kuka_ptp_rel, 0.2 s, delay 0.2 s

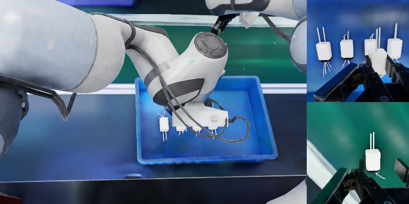R joints -6 41 11 -92 -9 132 -46, 689 -304 51, -1 0 -100, -81 59 1, 55. L joints -28 23 -28 -119 17 139 -66, 340 -139 90, 0 0 -100, -1 100 0, 27. Camera 0 7 857, 45 -6 -89, -3 -100 5

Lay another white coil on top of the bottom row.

R: PTP_REL {A1 -0.05, A2 0.00, A3 0.02, A4 -0.02, A5 0.05, A6 0.07, A7 -0.03}
R: GRIP(54.7)
L: PTP_REL {A1 0.00, A2 -0.03, A3 -0.03, A4 0.06, A5 0.00, A6 -0.08, A7 -0.01}
L: GRIP(0.0)
